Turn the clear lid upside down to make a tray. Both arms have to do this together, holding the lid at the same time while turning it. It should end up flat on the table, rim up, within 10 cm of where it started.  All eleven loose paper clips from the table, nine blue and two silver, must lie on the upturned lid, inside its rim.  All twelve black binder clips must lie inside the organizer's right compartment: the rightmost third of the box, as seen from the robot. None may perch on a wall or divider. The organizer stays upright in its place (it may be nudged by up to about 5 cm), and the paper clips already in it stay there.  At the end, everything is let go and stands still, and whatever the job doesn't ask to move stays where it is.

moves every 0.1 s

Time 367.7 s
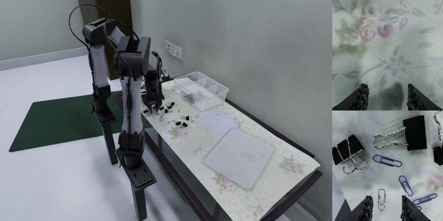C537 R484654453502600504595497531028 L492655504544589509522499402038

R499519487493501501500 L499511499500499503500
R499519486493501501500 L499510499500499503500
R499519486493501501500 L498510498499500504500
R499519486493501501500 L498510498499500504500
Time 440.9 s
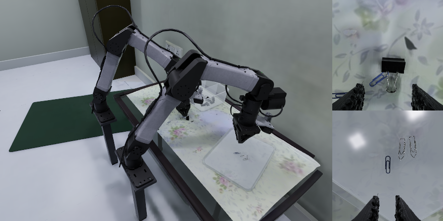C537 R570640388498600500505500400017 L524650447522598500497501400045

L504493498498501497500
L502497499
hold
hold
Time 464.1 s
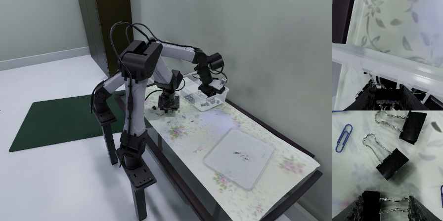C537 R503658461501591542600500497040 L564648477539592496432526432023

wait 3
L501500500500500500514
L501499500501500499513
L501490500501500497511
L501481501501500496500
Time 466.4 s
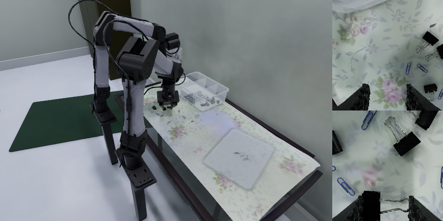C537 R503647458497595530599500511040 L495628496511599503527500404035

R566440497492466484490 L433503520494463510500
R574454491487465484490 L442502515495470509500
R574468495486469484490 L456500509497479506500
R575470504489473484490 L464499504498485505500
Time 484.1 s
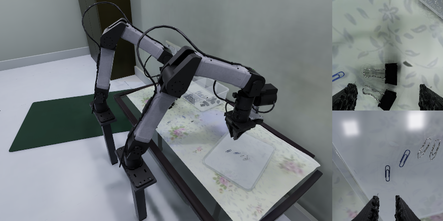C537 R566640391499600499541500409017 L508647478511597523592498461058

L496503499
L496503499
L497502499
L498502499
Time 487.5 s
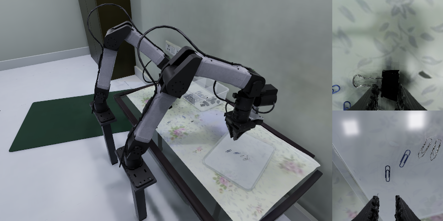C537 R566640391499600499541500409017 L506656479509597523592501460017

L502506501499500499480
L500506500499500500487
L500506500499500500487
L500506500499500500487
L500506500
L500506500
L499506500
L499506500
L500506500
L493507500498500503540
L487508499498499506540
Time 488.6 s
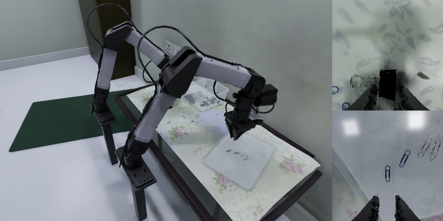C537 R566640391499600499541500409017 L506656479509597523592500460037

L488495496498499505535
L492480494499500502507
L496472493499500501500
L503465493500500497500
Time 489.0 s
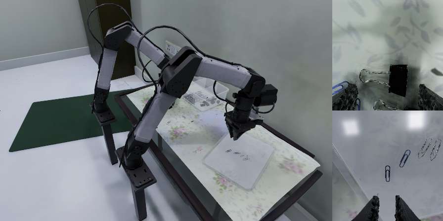C537 R566640391499600499541500409017 L504656479505597522592505460058

L508466495500500494500
L508470495500500494500
L506477496500499495500
L505480496500499496500
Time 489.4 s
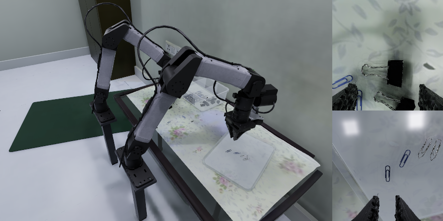C537 R566640391499600499541500409017 L504653479506597522592503460058

L506481496500499496500
L507481496500499496500
L507483497500499495500
L504488498500499497500
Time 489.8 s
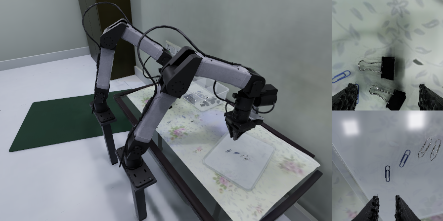C537 R566640391499600499541500409017 L506649478509597522592501460058

L500495499
hold
hold
hold
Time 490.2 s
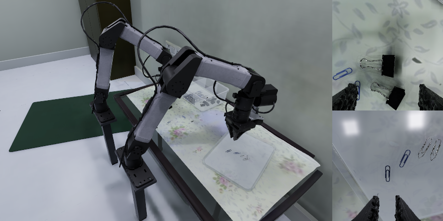C537 R566640391499600499541500409017 L506648478509597522592500461058

L501502500
L501502500
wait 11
L500501504500504499496
L500501507500507498500
L497504510500506498500
L494507511500505498500
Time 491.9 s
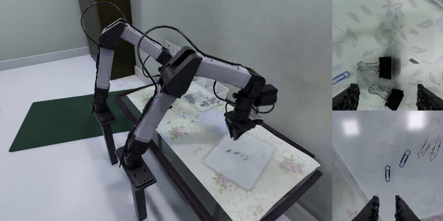C537 R566640391499600499541500409017 L506649479511597522590500457054

L493510510
L497510507
L500510506
L500513506
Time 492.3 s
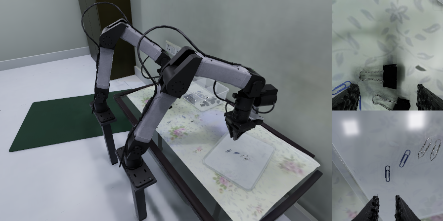C537 R566640391499600499541500409017 L506651480513597521589498455054

L497516506
L495520506500500502500
L493521504500500503500
L491520504500500504500
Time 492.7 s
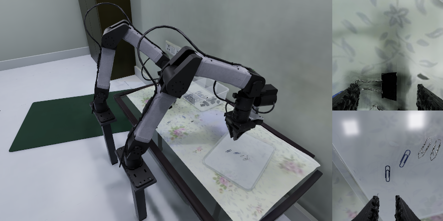C537 R566640391499600499541500409017 L506655481512597521589498455054

L491515504
L492511504
L492509504
L492508503
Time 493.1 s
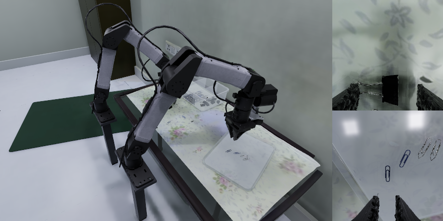C537 R566640391499600499541500409017 L506656481512597521589499455054

L491508503
L493507503
L495505502
L495505502
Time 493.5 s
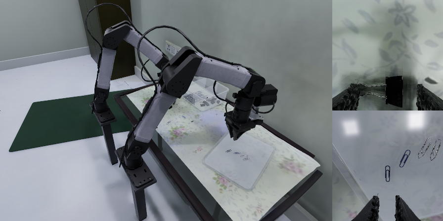C537 R566640391499600499541500409017 L506656482512597521589499455054

L495505502500499501460
L495505502500499501460
L497505500499500500462
L491508498498500503484
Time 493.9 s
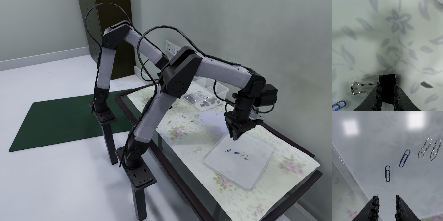C537 R566640391499600499541500409017 L507656483514596522589497455013

L491507498499500504488
L491508498499500504488
L491508498498500504488
L491508498498500504490
L490508498498500504490
L491508498499500504490
R494499506500500500511 L486508497498500506533
R489498511500499499511 L481509496498500509533
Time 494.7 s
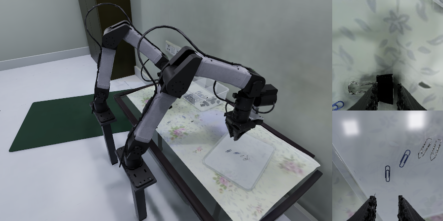C537 R565640392499600499541500409025 L507656482515596522589496455032

R472496524500496499507 L479500495498505510525
R457493535501494498500 L478490494498510512500
R442486548501490496500 L492471494499526507500
R438482554502489494500 L513451494500541499500
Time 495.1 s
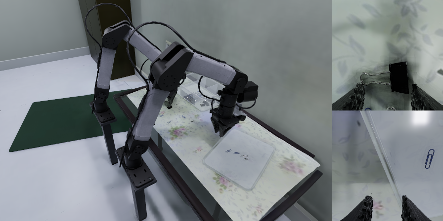C537 R551642402496600498549500413029 L503656481508598519582504443045

R434488556503489494500 L519453496499558494500
R433496556503490495500 L516460496499570492500
R432504553503489497500 L505476497499574495500
R433507553503489497500 L499489496499575497500
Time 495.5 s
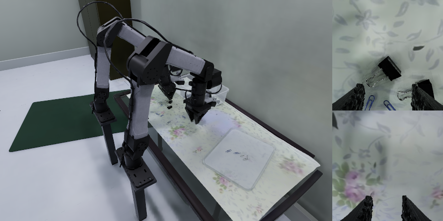C537 R528642421498600498564499423029 L504649482517598508536501407045

R439510547503489497500 L502492496499569496500
R443510542503490498500 L506490497498563494500
R454509533503493498500 L508490497498552493500
R461509526503494499500 L510491498498543494500
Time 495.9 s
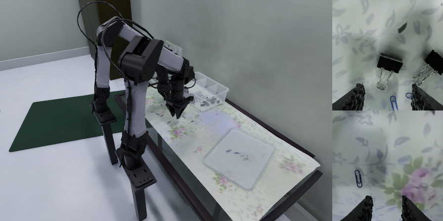C537 R509647435499600498576499435029 L502650484519598496481500402045

R471508517502496499500 L511491498498531495500
R477507511500497500500 L514489498499522495500
R486505505 L511487497498513496500
R491504501 L509487496498508497500
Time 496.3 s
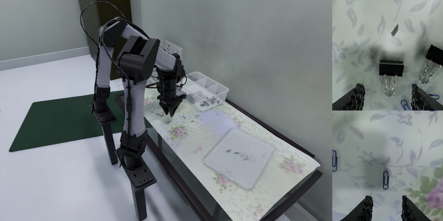C537 R504648439500600499578499438029 L504651484520598492462501408045

R495504498 L508487496498504497500
R495503498 L507488495498503497500
R495503498 L507488495497502497500
R495503498 L507488496497501497500
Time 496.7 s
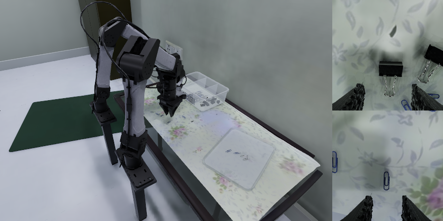C537 R503648439500600499578499437029 L504650484520598491459500409045

R495503497 L506489496498501498500
R496502498 L504491497
R498501499 L501495498
L500497498
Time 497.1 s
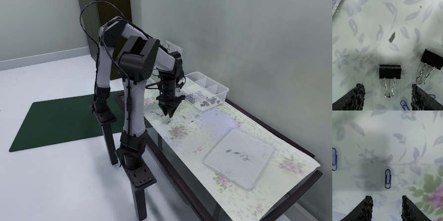C537 R502649439500600498578499437029 L505649484521597490459499409045

L501497499
L502497500
L502497501
L501498501
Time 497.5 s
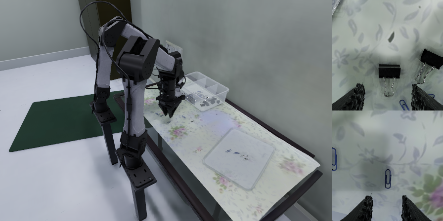C537 R502649439500600498578499437029 L505648483521597489459499409045

L501498501
L501498501
L501498501
hold
L501498501
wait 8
R502508503502500499500 L504508500501499498500
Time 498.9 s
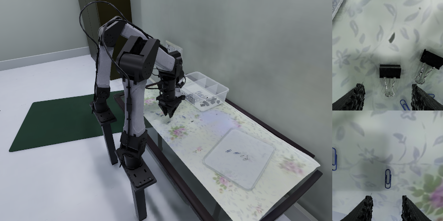C537 R502649439500600498578499437029 L505648483522597489459499409045

R504517506504500498500 L509515499501497496500
R503523504503500499500 L507523498501497498500
R502524503501500500500 L503530495
R502520502 L499531494499499503500
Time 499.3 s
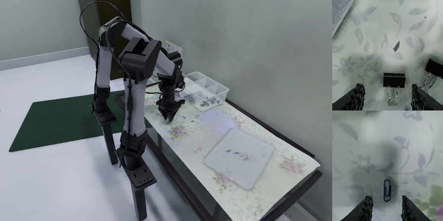C537 R502656438500600499578499437029 L508649483526596491460502408045

R501516500500500500500 L496532495499499504500
R501509501 L495529496499499505500
R501505502 L494525496499499505500
R502502502 L495522496499499504500
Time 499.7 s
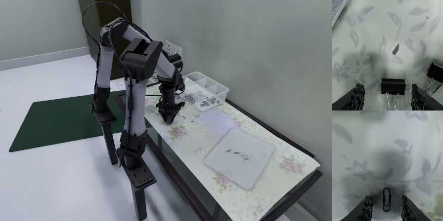C537 R502658438500600499578499437029 L508652483525596491460502408045

R501502501 L494521497499499504500
R501502500 L494521497499499504500
L493521496499499505500
L494518496499499504500
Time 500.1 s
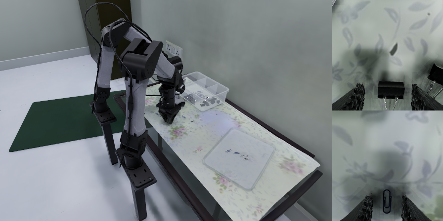C537 R502659438501600499578499437029 L507655482523597490460500408045

L496510498
L499503501
L501500502
L501500502
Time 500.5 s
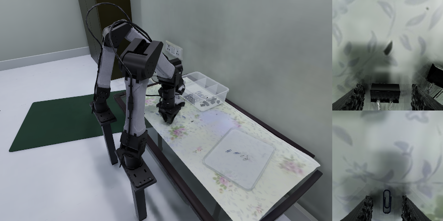C537 R502659438501600499578499437029 L506657482522597489460499408045

R500501500500500501471 L501500502501500500460
R500500500500500501471 L501500502501500500460
R500501499499499500489 L500500501500500500476
R500500499499499500495 L500500501500500500478
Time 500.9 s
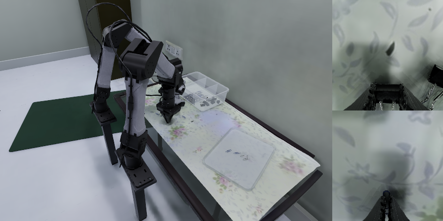C537 R502659439500600500578500437005 L507657482522597490461499408023

R500500499499499500495 L499500501500500500478
R500500499499500500495 L499500500500500501478
R495491489495499503495 L489493497498500505490
R490482479490499505495 L479485493497500510490
R494462484493498503495 L488463497500503506490
R501444495498497500495 L500441501503506501490
R524440487503505498495 L531428497508515493490
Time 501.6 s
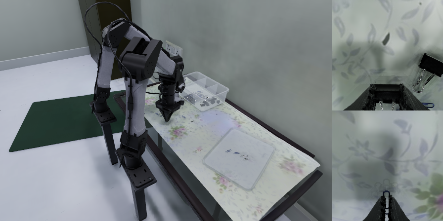C537 R502652436497600494578499438005 L507650482518598490459498409023

R543444469505512497495 L552425488511524488490
R556458446502520499495 L565432479513528487490
R558467439500522500495 L567444476512528488490
R557472442501521499495 L569463485511521490490
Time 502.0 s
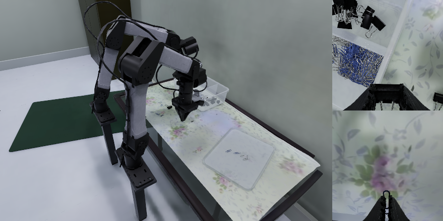C537 R521643421497600497560500420005 L532627476536593495439519423023

R558474444501521498495 L571472493509516490490
R559479444501521498495 L567482502507510490490
R559485443500522499495 L563488507506506490490
R557494442499522501495 L546507507504504495490
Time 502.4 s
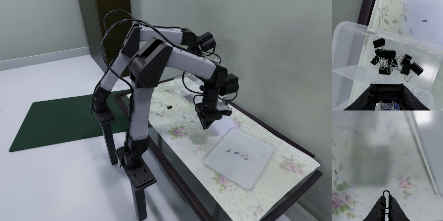C537 R542639402499600500534500406006 L555623476547588498436532430023

R555498442499523502495 L535522505502503499490
R556499444499522501495 L515537501501503506490
R557500445500522500495 L504544499500502509490
R556504450500519497495 L497543498500502510490
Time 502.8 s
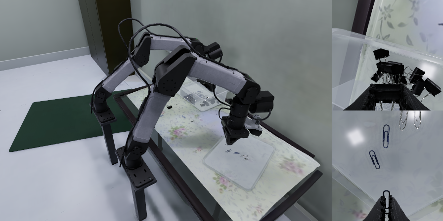C537 R562643383499600500508500400005 L561637477542591497434528430023

R554507455500517495495 L497539498500502509490
R536515469500512497495 L499529498500502507490
R523521481500509498495 L500521498500502505490
R509519491500505500495 L500507498500502502490
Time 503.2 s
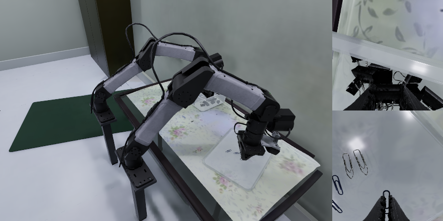C537 R572651373498600500496500400005 L560649477534594496432522430023

R504515496499503500495 L500498498
R502507497 L501495498
R500503497 L501494498
R500500498 L501494498
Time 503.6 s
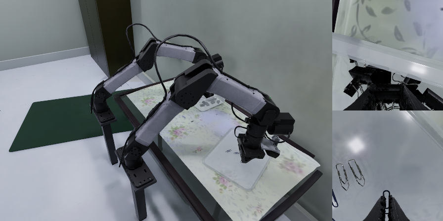C537 R573653373498600500496500400005 L560649477534594496432522430023

R500499498 L501494498
R500499498 L500495498
R500499497 L500497498
R500499498
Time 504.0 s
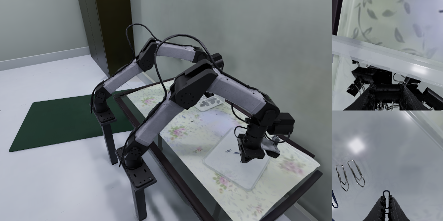C537 R573653373499600500495500400005 L561648477534594496431522431023

R500499498
R500499498
R500499498 L499502500
R500499498 L499502500
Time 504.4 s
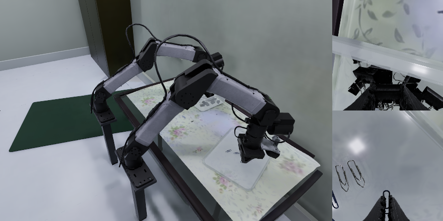C537 R573654373498600500494500400005 L561647477534594496431523431023

R500499498
R500499498 L500502500
R499499498 L500502500
hold
L499502500
L500502500
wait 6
R501498500
hold
R493490500501502503524 L501500500500500500523
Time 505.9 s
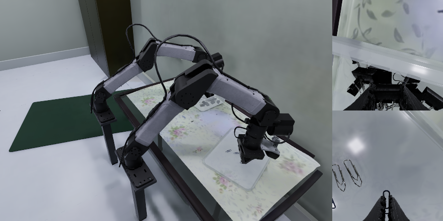C537 R572654373498600500494499400008 L561648477534594496431522431024

R484481501501504507524 L501499500500500499523
R488465508502511504518 L502490500501500498520
R496448515502518499500 L502481500501500496500
R487449539503523498500 L501462501501500492500
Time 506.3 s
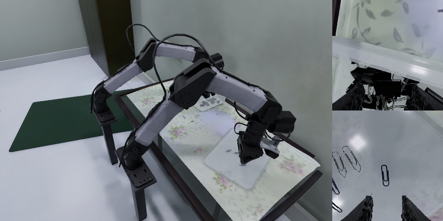C537 R570648373495600500483499401028 L560648477534594496431522431045

R471456560504526501500 L501444501502500489500
R456469580506526505500 L501422501503500485500
R447482585508528508500 L504402501503500481500
R446493582509531509500 L489404498502501484500
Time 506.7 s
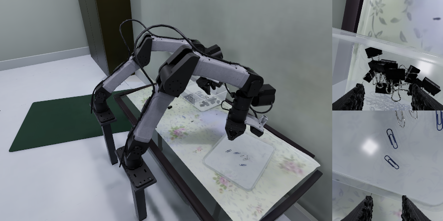C537 R560639395495600502463501407028 L560634477541591497433529432045

R448496580509533509500 L473416494501501489500
R451499580509532507500 L454447489497503496500
R454502583510532506500 L443471485494505500500
R455506581509529506500 L435499487491506502500
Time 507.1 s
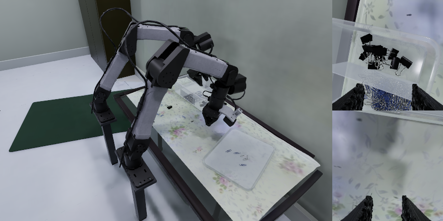C537 R545641416490599507443500418028 L548623474542591494432527432045

R456508579509528506500 L437513490489506500500
R459509571508524506500 L438522498488505499500
R461510563508521506500 L442523502488504497500
R467508552507517505500 L450520501489504495500
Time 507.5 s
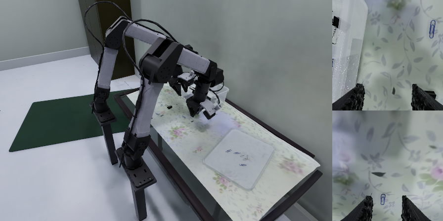C537 R530646439488598514427500432028 L519639472528594479427506432045

R470509543505514506500 L456518500490503494500
R476507533504510505500 L467511499491503493500
R480507525503507505500 L474508500493502494500
R485507516502504505500 L483501500495502493500
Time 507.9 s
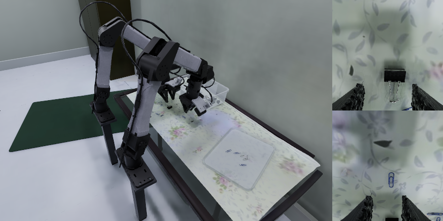C537 R525647447489598517421502438028 L504649472524592470427497432045

R488506510501502505500 L488497500496501494500
R490506507501501505500 L495491499498501493500
R490506507501500505500 L501487500499501493500
R490506507501500505500 L503485499500501493500
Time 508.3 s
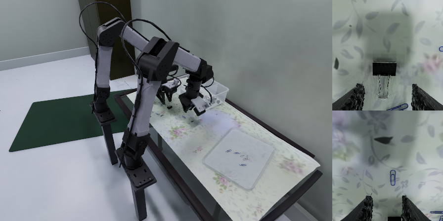C537 R525647448489598518420502440028 L501651472524592468427495432045

R490506506501500505500 L504485500500501494500
R491505505501499505500 L503485500500500494500
R493504503500500503500 L503485500500500494500
R496502502 L502488500500500495500
